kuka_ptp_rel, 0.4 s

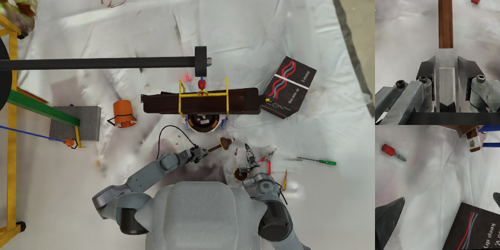R joints -108 63 23 100 -76 1 1, 268 -246 114, 76 20 -62, 59 20 78, 101. L joints 64 -54 25 -89 -12 14 17, 256 -22 66, 23 -67 -70, -92 -39 7, 23. Camera 127 -7 1591, 19 7 -98, 1 -100 -6

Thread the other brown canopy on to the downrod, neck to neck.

R: PTP_REL {A1 -3.04, A2 -1.06, A3 2.74, A4 5.23, A5 8.31, A6 1.33, A7 -10.23}
R: GRIP(100.9)
L: PTP_REL {A1 -3.91, A2 6.39, A3 0.86, A4 2.95, A5 1.19, A6 -8.66, A7 9.60}
L: GRIP(0.0)
